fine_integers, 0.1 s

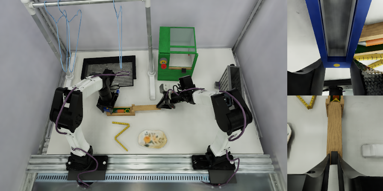R 288 -57 71, -4 93 -37, 100 4 -2, 12. L 275 230 40, -2 2 -100, -24 -97 -1, 44. Camera -174 -13 980, 50 4 -87, 0 -100 -4
28836,-5679,7139,-14544,-14941,-9692,1166,27536,23038,4043,-31033,3801,392,4395

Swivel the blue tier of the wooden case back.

28832,-5671,7140,-14541,-14944,-9694,0,27631,23133,4144,-30247,7794,363,0
